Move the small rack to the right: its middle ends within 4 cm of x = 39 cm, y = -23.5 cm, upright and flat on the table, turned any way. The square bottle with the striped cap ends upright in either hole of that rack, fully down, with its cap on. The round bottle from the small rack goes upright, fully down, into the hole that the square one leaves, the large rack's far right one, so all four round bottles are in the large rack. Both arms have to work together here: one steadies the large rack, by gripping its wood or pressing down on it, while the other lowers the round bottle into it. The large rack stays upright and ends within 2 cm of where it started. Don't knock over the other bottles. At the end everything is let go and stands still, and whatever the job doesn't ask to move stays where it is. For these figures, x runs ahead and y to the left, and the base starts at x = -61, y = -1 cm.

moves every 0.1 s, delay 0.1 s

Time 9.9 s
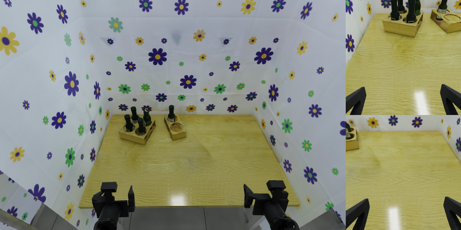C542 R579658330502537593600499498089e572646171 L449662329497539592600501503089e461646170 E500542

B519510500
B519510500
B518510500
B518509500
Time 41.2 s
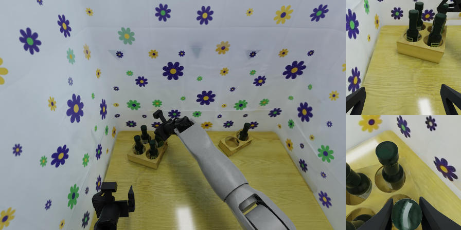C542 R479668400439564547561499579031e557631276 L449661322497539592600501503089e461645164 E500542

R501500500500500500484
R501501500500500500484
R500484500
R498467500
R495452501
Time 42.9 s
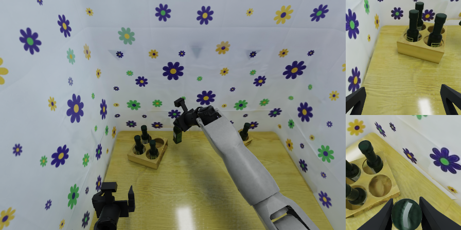C542 R508648398446565554571499571031e577636270 L449661322497539592600501503089e461645164 E500542

R537500496500505500490
R535500496500504501490
R534499496500504501490
R535498496501504501490
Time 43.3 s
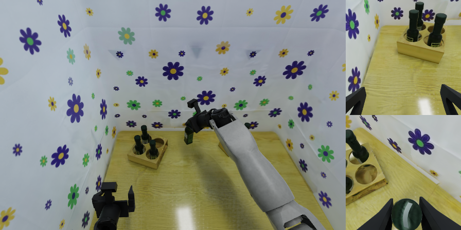C542 R525649397451565558576499565031e585638265 L449661322497539592600501503089e461645164 E500542

R536498496501504501490
R535499496500504501490
R535500496500505500490
R535498496501505500490
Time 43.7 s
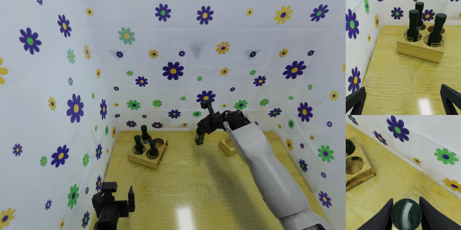C542 R538649396454565561580499560031e590640262 L449661322497539592600501503089e461645164 E500542

R534498496501504501490
R535499496500504501490
R536499497500504501490
R536498496501504501490
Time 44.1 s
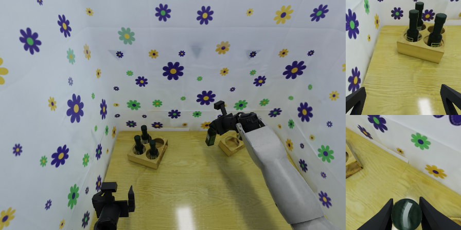C542 R552649395458565564584499555031e596640258 L449661322497539592600501503089e461645164 E500542

R535498496501504501490
R534499496501504500490
R533500496500504500490
R520498498
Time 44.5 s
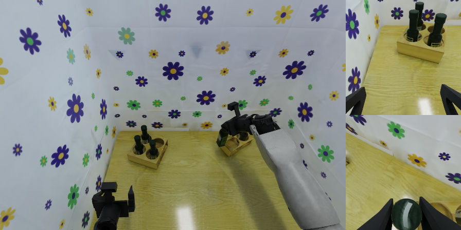C542 R566650394463565566587499550031e601641254 L449661322497539592600501503089e461645164 E500542

R518497498501502501490
R518497498501502501490
R518497498501502501490
R513498499
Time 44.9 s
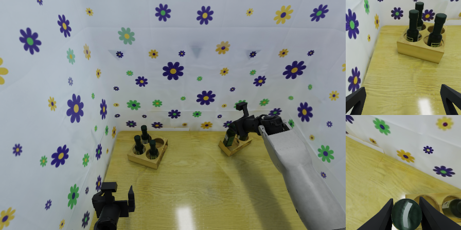C542 R575650394465565568589499546031e604640252 L449661322497539592600501503089e461645164 E500542

R510498499501501501490e510498497
R507497499e510497497
R509496499501501500490
R509496500
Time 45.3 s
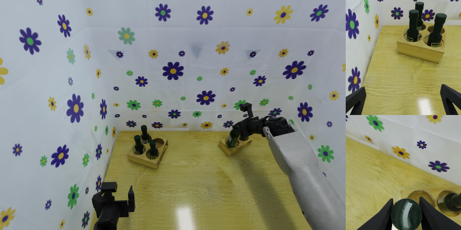C542 R578650393466565568589500545031e607640251 L449661322497539592600501503089e461645164 E500542

R507496500
R506497500501501500490
R507497499
R505498499
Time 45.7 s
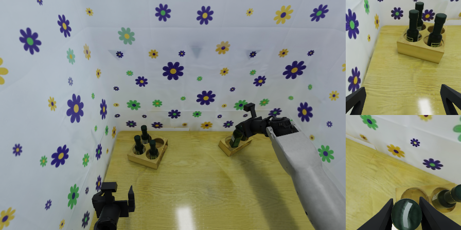C542 R581650393467565569590499544031e608639251 L449661322497539592600501503089e461645164 E500542

R502497500
R500496501
R499496501
R499496501
R499496501
R499497501
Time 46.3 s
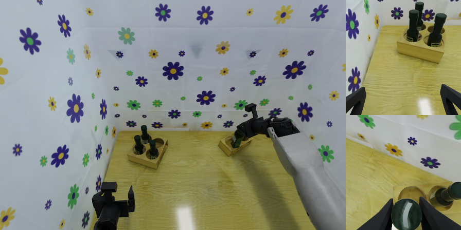C542 R582650393467565569590499544031e608640250 L449661322497539592600501503089e461645164 E500542

R499498500
R499498500
hold
hold
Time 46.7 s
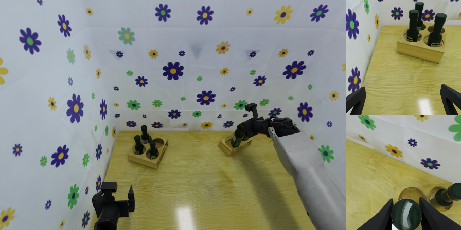C542 R582650393467564569590499544031e608639251 L449661322497539592600501503089e461645164 E500542

hold
R500503513
R501506526
R502508530
R501509526500501500490
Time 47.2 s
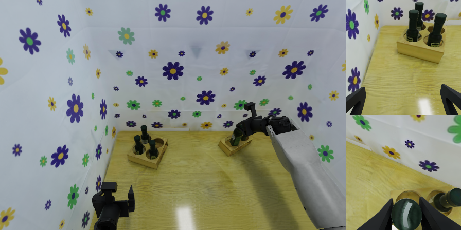C542 R583653401467564569590499543031e607638255 L449661322497539592600501503089e461645164 E500542

R499516514
R498524506
R499522500
R500521498
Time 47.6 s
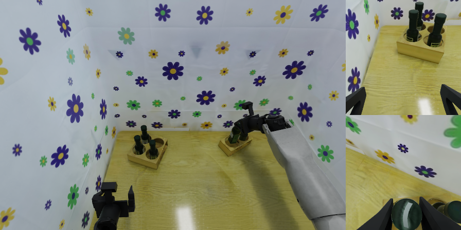C542 R583658404467564570590500543031e605637258 L449661322497539592600501503089e461645164 E500542

R499518498
R500516500
R500515499
R499513499
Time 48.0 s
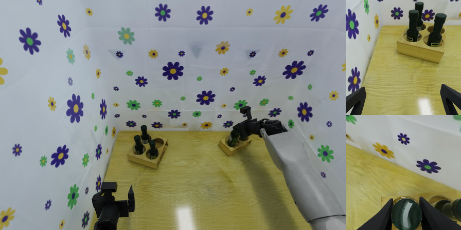C542 R583663403467564569590500543031e604638258 L449661322497539592600501503089e461645164 E500542

R499511499
R499509499e503499500
R499509499e504499499
R501508499
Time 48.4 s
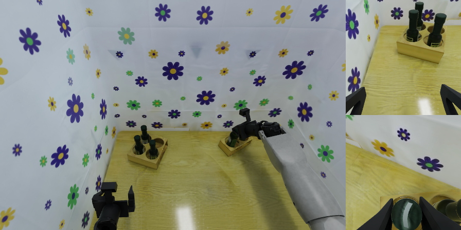C542 R581666403466564569590500544031e604638257 L449661322497539592600501503089e461645164 E500542

R502508500
R503505500
R502503500
R502503500
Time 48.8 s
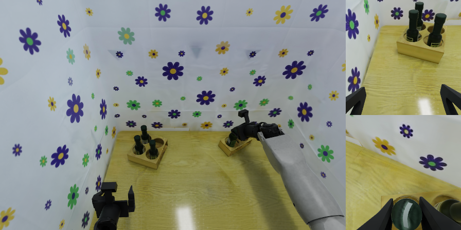C542 R582667403466564569590500544031e604638257 L449661322497539592600501503089e461645164 E500542

R502503500
R502504500
R502503500
R501502500
hold
R501501500499500499520
R501501500499500499520
R502500500500501500517
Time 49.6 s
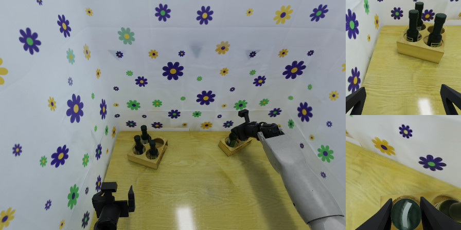C542 R582667404467563570590499543048e604638257 L449661322497539592600501503089e461645164 E500542

R500502499
R498503497
R498502498
R499503498
R504493488499500499500
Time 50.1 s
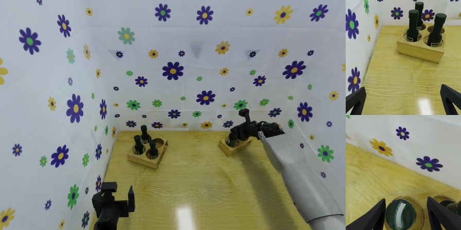C542 R583667404468564570590499543050e605638257 L449661322497539592600501503089e461645164 E500542

R510481477
R515479479
R521485485
R524493497
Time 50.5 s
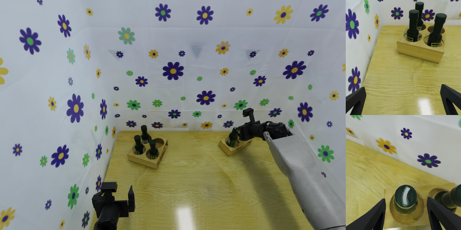C542 R587660397468564570590498543050e609638253 L449661322497539592600501503089e461645164 E500542

R526495504
R531495513
R535494519
R531494522
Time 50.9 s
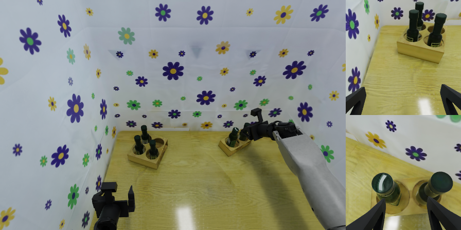C542 R597661400468565569590499543050e613635254 L449661322497539592600501503089e461645164 E500542

R526497522
R512503521
R501508518
R495506513
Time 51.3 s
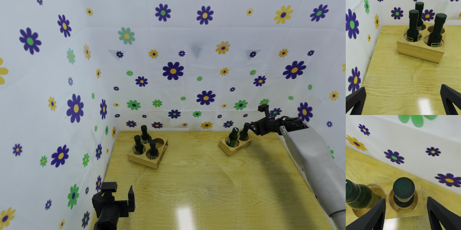C542 R605662407469565569591498542050e615631261 L449661322497539592600501503089e461645164 E500542

R492504511
R495504510
R497502510
R496501509
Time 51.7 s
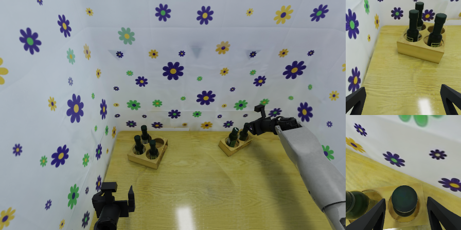C542 R603666410468565569591499542050e612630264 L449661322497539592600501503089e461645164 E500542

R496501508
R496501508
R497502508
R498500507
